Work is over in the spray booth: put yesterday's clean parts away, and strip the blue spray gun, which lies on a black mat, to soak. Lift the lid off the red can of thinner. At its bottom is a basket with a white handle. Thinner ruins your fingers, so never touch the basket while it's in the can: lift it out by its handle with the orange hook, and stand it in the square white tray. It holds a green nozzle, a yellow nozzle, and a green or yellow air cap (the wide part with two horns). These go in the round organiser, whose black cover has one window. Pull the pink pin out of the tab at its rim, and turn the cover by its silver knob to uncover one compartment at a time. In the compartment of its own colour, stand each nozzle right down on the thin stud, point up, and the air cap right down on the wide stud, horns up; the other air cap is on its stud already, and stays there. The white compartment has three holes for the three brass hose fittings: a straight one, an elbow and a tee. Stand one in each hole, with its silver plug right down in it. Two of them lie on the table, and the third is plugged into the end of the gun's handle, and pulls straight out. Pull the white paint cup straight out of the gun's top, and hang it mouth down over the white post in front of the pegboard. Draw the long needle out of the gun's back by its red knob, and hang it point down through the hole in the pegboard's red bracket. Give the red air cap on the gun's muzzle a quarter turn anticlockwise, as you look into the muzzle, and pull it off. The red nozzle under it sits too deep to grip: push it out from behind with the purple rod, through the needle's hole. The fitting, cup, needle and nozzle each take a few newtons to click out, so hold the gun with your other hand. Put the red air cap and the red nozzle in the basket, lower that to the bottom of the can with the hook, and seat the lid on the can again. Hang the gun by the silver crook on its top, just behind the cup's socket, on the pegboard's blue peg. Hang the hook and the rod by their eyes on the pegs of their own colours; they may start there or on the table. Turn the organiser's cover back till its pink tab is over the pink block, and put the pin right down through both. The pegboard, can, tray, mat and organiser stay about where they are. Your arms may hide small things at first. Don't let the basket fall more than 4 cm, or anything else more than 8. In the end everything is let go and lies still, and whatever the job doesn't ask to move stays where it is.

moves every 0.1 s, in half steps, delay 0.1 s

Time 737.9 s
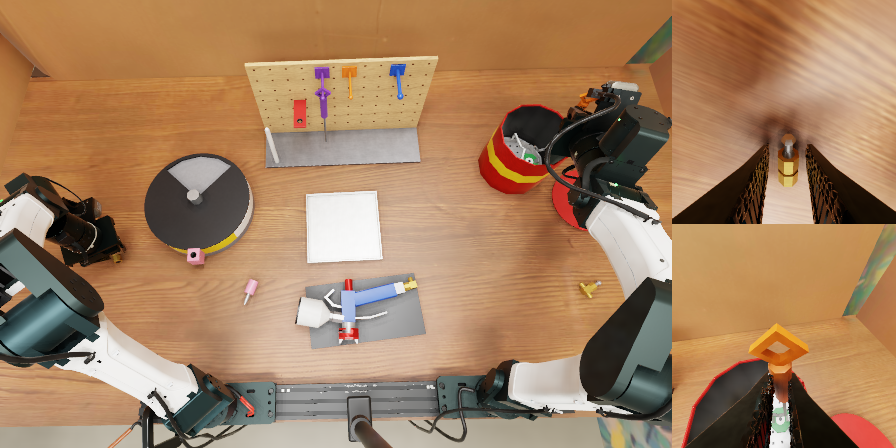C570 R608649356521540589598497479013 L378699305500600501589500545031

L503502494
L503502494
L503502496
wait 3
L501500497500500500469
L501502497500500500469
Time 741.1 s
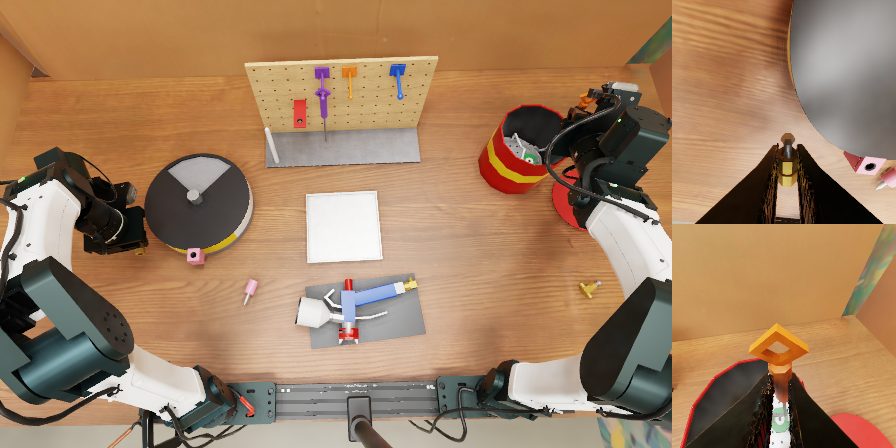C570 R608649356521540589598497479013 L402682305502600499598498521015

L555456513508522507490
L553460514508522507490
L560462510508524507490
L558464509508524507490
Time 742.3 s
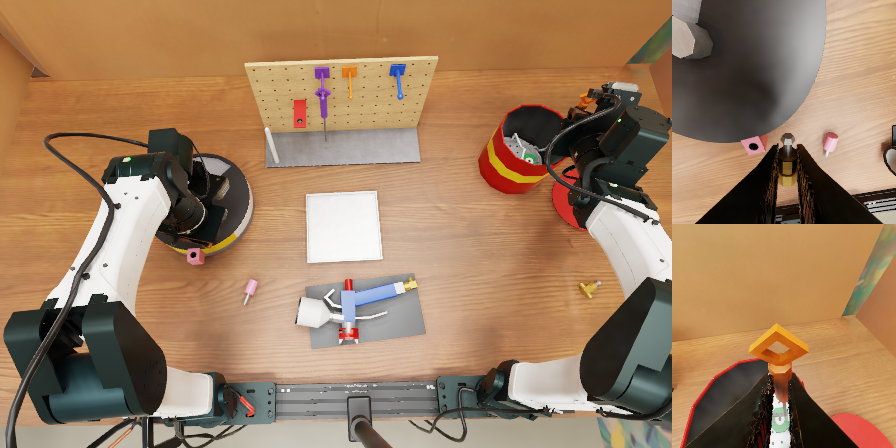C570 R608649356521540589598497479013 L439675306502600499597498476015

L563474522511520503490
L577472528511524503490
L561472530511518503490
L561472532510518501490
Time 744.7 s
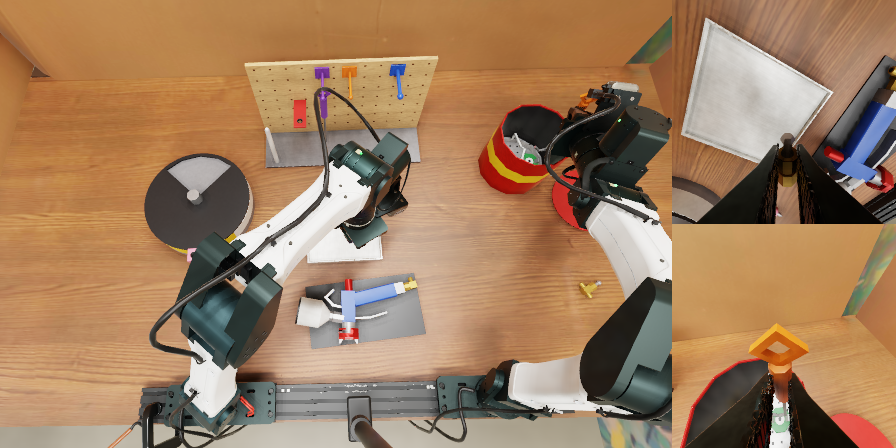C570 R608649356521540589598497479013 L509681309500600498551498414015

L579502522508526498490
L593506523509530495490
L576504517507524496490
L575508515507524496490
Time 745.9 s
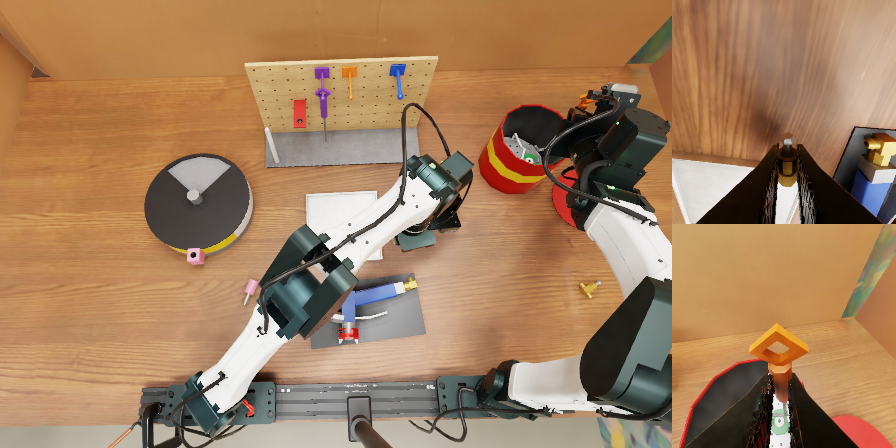C570 R608649356521538590598496479013 L533694310499600497523497403015

R497530504494500501490 L519514505504506500490
R497534504494500501490 L516512505
R497538504494500501490 L513516507
R497544504494500501490 L512514509
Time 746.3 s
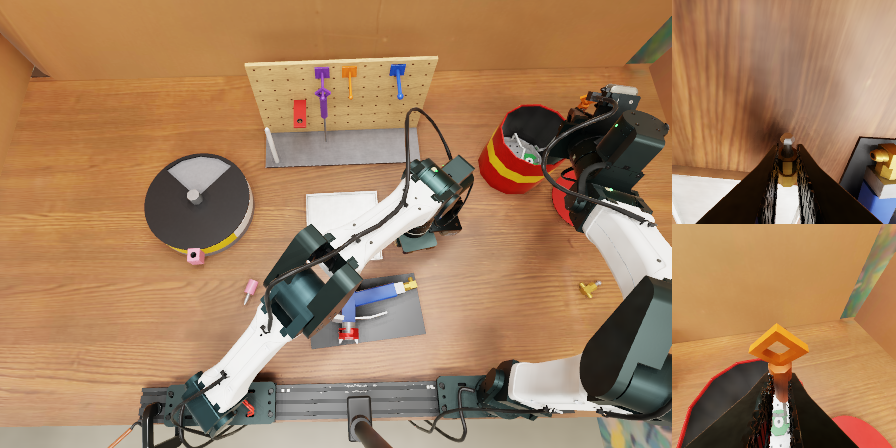C570 R608650356522537590598496478013 L534697310498600497522497402015

R497548504492500502490 L511512512505502497490
R497548504492498502490 L510512510505502497490
R497540504492498502490 L507512508
R497534504494498501490 L506506506
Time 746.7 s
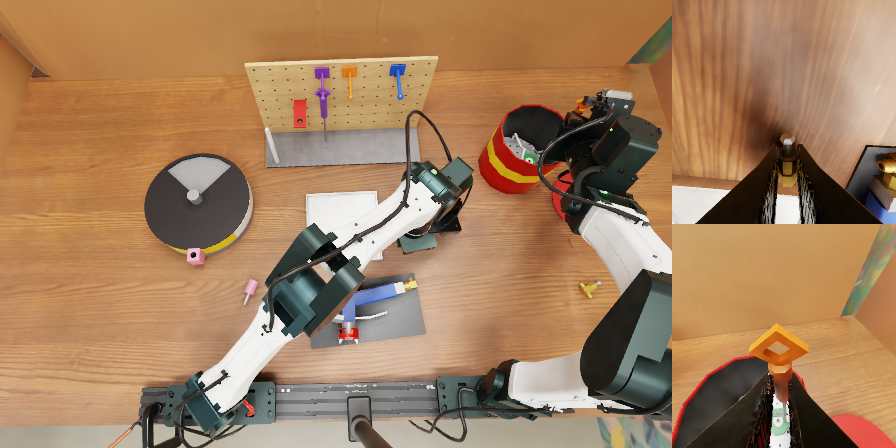C570 R609653356522538590597496478013 L534699311499600497521497402015

R496528505494498501490 L507504508
R495528503494498501490 L507504508
R493528504494498501490 L507504508
R495528503494498501490 L507504508
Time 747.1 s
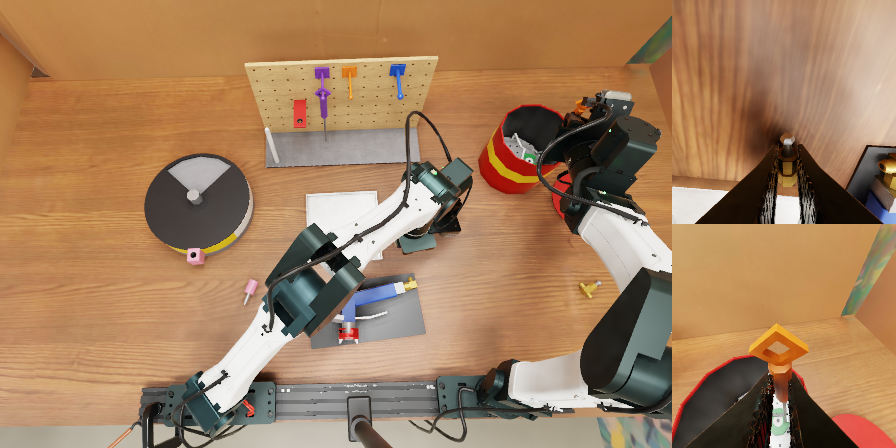C570 R609653356522538590597496478013 L534699311499600497521497402015

R497524502 L506504506
R498514501 L506500506
R498504501 L506496506
L506496506
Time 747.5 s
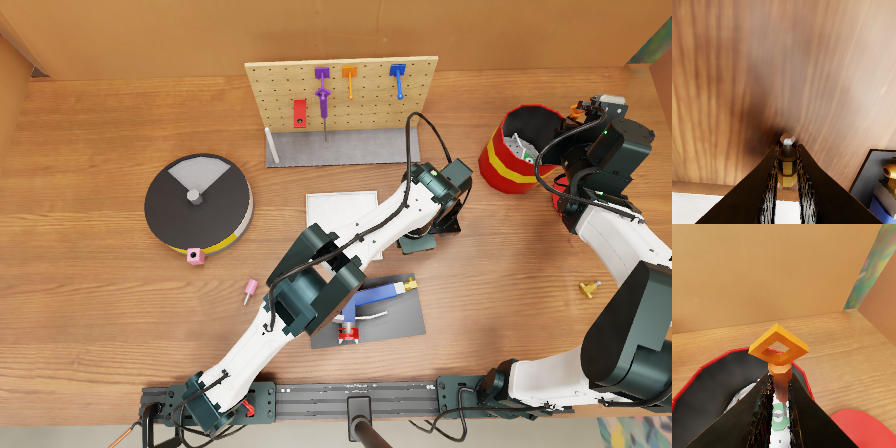C570 R609656356522540589598496478013 L534700311499600497521497402015

L506496506
L506496506
L505496504
L504496503
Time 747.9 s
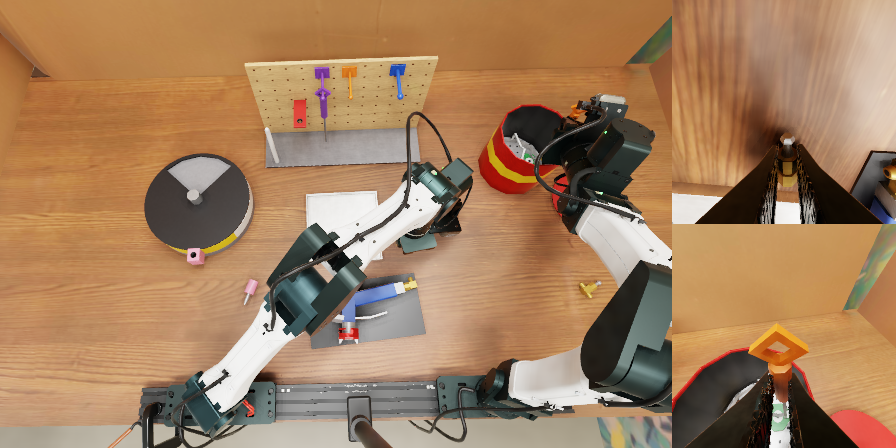C570 R609656356522540589598496478013 L535700311499600497521498402015

L501496502
L501496502
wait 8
L500498500502500499519
L500498500502500499519
L499498498500500500515
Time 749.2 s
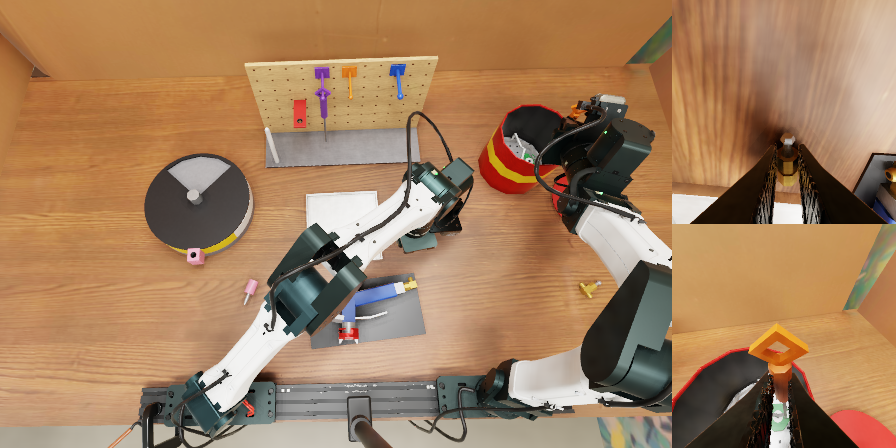C570 R609656356522540589598496478013 L535700312500600499520499402025

L495498496
L496498497
L496498497
L496498497
L496498497
L496498497
L498498497
L505474504504498495500
L514450513509498491500
L513428511509498491500
L512406509509500491500
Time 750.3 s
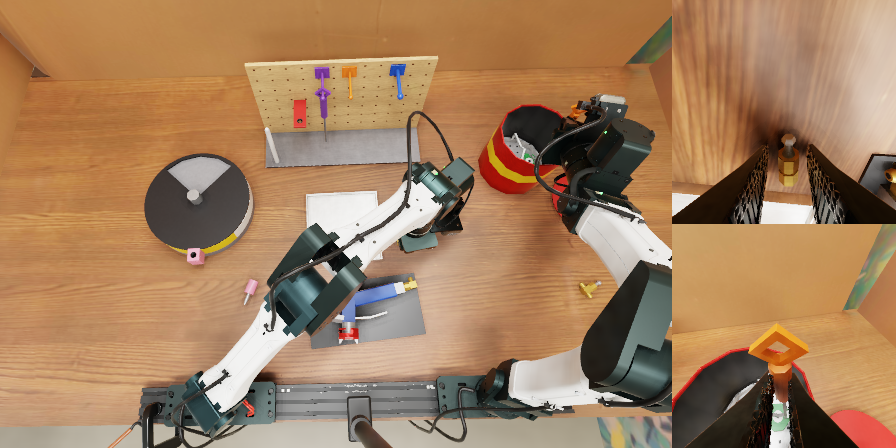C570 R609656356522540589598496478013 L535699312500600499520499402033

L517390514510500490500
L518382515511498487500
L487410518510498490500
L457438522507500492500
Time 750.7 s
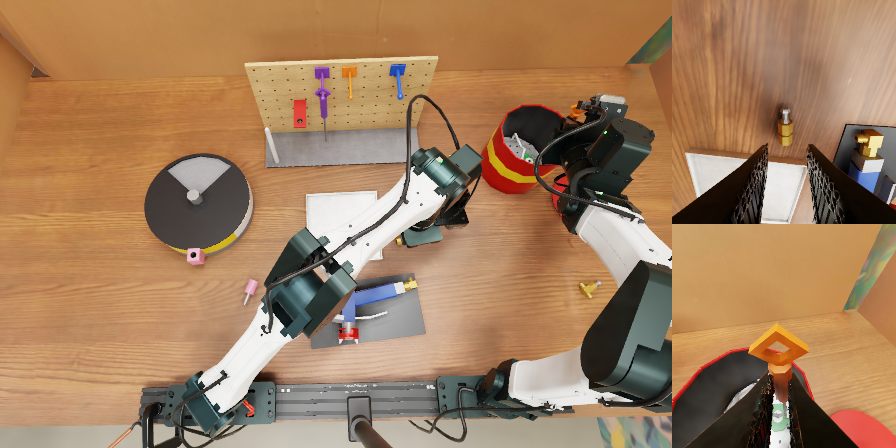C570 R609656356522540589598496478013 L535687311500600499520499402033

L427462520
L435480523502498499500
L429482524502500499500
L428480519
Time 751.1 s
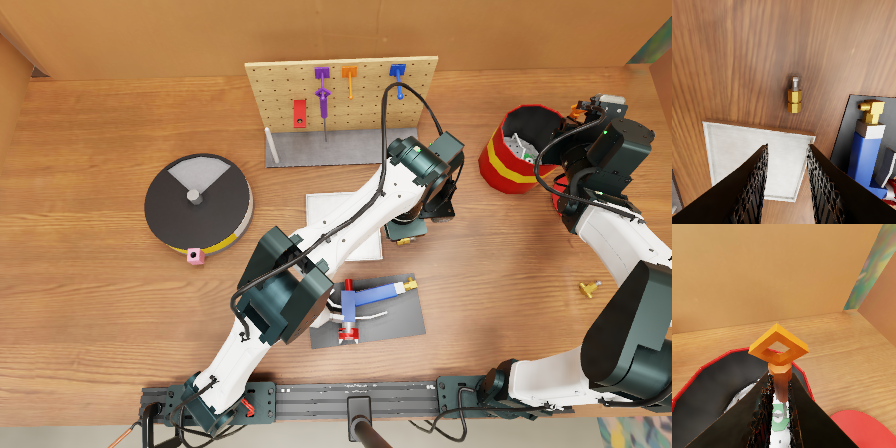C570 R609656356522540589598496478013 L526682313501600500520499402033

L439476518
L435468523505502497500
L429472524505504497500
L416474522503504498500
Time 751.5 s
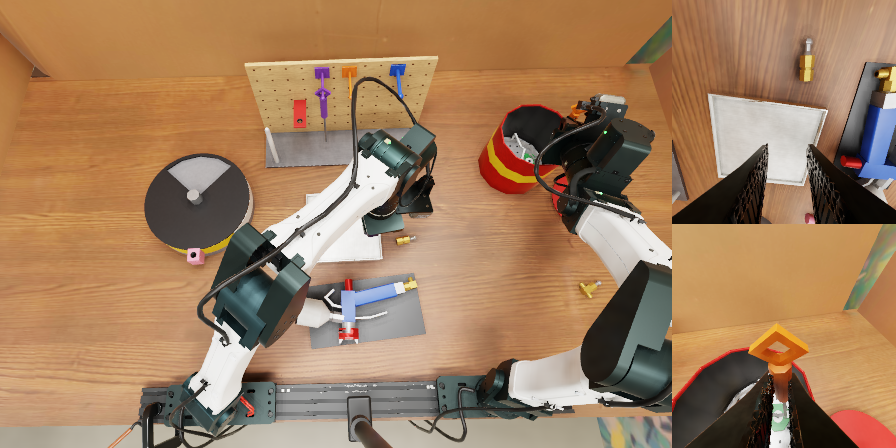C570 R609656356522540589598496478013 L516680314500600499519499402033

L411476525505504497500
L411476525505504497505
L411478522503506498505
L422480521503506498500
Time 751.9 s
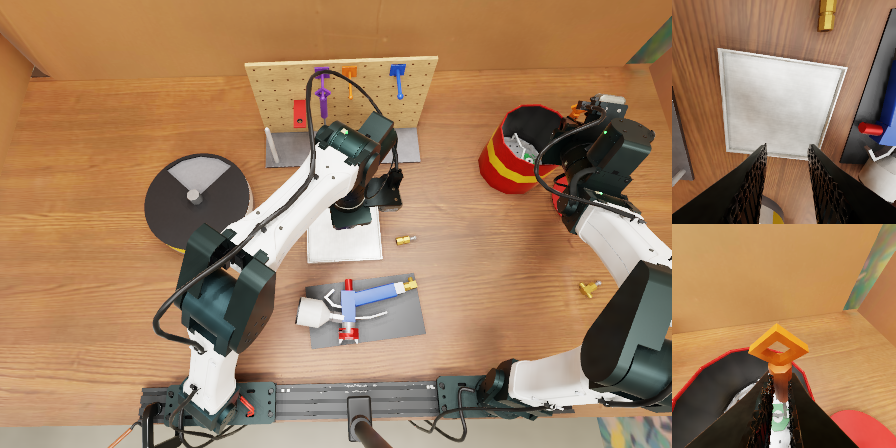C570 R609656356522540589598496478013 L502677317501600499518499402036

L424482520503506498500
L426484519505506497500
L423484518506506499500
L421484519504506500500
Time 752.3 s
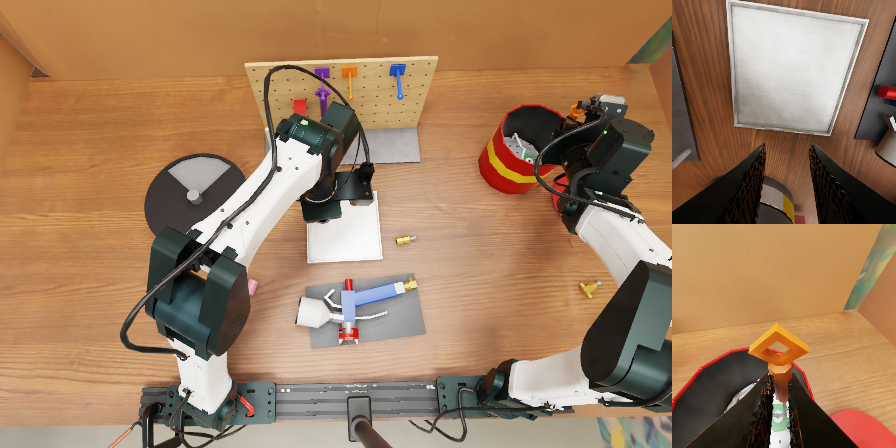C570 R609656356522540589598496478013 L489676319501600500517499401037

L421484519504506500500
L418486518504506500500
L414488514502506499500
L415488511502506499500
